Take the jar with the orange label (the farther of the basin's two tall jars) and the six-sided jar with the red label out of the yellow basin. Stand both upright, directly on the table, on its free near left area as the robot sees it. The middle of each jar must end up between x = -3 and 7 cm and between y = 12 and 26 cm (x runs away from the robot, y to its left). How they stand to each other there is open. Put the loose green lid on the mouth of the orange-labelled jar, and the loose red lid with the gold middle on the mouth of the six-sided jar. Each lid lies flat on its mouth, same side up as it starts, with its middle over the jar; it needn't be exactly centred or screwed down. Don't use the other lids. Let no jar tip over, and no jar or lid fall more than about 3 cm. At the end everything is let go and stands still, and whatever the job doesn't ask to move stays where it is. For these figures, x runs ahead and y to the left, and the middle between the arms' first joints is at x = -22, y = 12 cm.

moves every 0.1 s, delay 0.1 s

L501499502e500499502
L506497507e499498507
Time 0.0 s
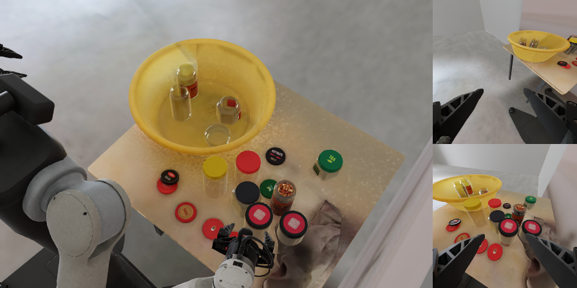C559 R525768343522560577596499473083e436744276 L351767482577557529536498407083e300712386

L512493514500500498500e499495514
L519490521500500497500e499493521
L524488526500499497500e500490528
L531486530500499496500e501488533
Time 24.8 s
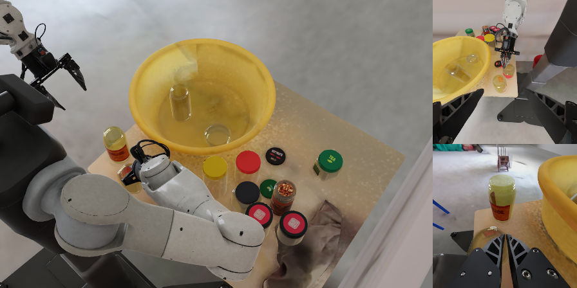C559 R443796407456571556578500562006e513715315 L404749434554574460440500420081e320652421

R500500500
R500500500500500500495
hold
hold
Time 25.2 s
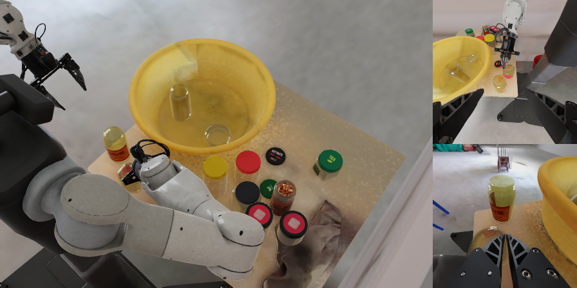C559 R443796407456570556578500562006e513715316 L404749434554574460440500420081e320652421

R500500500500500500523
R500500500500500500523
R500501499500500500517
hold
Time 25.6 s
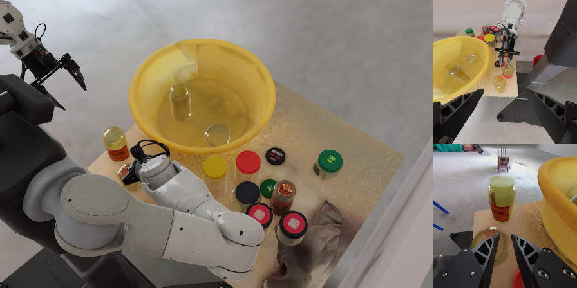C559 R443796407456570556578500562026e513715315 L404749434554574460440500420081e320652421

hold
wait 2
R502478497
R503456494
R509451482501498500540
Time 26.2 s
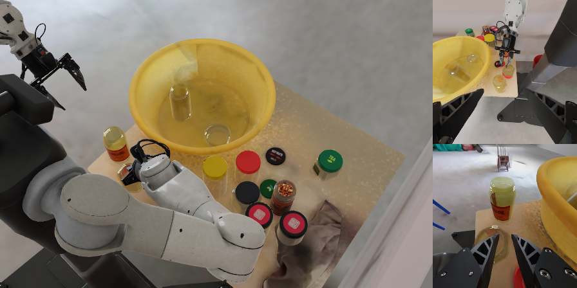C559 R444792405456571555579500562027e513712312 L404749434554574460440500420081e320652421

R516461468501497500540
R513480478501499500540
R503492495501500500522
R498498500500500500510
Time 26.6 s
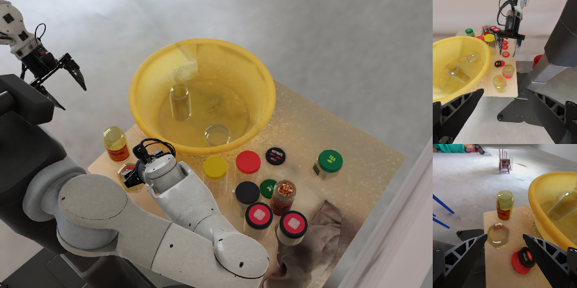C559 R448780397455570555577500563076e513703299 L404749434554574460440500420081e320652421

R499498500
R499498500
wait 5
R504504500500501501500e499500498
R517515498501506502500e497500492
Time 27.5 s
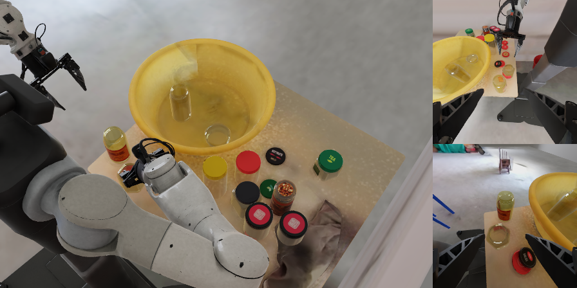C559 R448779397455570555577500563081e512703299 L404749434554574460440500420081e320652421

R535531492501513502500e494499483
R549545480500518502500e491497477
R556552466499520502500e489495475
R558553453498519500500e489493475
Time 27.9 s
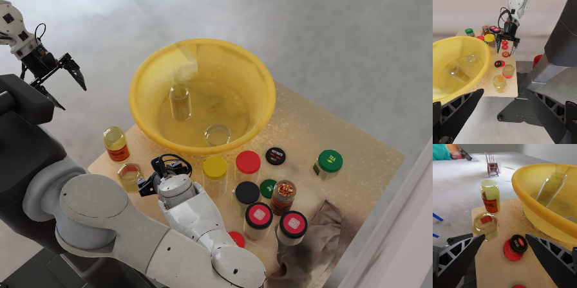C559 R462790393464566565588501548081e510702292 L404749434554574460440500420081e320652421

R553547446498517498500e489492478
R541536449498513498500e491492483
R525523463497508499500e494495490
R511511483498503499500e498498496
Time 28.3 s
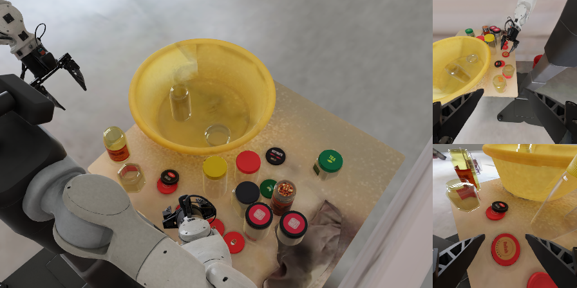C559 R481806375479568571596500529081e506699284 L404749434554574460440500420081e320652421

R502503496
hold
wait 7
R499505502
R498509504
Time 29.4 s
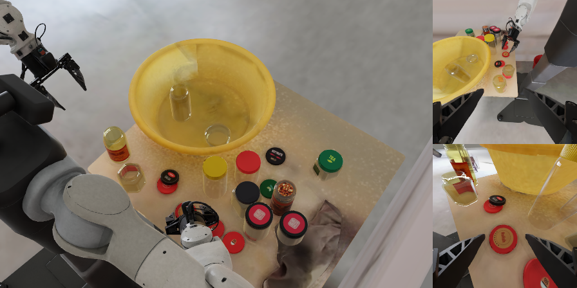C559 R482808373481568570596500527081e506699284 L404749434554574460440500420081e320652421

R497511505
R497511505
R498510503
R500510501
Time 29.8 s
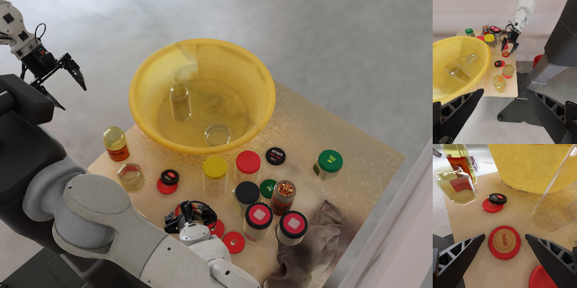C559 R481812375480568570596500527081e507702287 L404749434554574460440500420081e320652421

R501509499
R501509499
R501506499500500501460
R501502500500500501460
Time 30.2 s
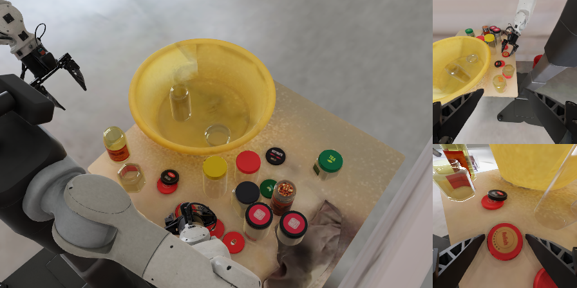C559 R481815375480568570596500527075e508704289 L404749434554574460440500420081e320652421

R501501499500500500460
R501501499500500500460
R501501499500500500460
R500501499499500500460
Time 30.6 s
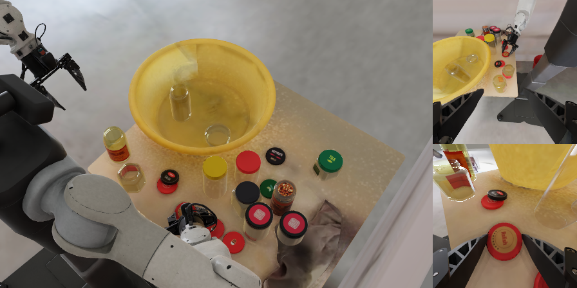C559 R481815375480568571596500527066e508704289 L404749434554574460440500420081e320652421

R494482502499497500490
R487464505499493500490
R476457518502488500490
R468462526503484500490
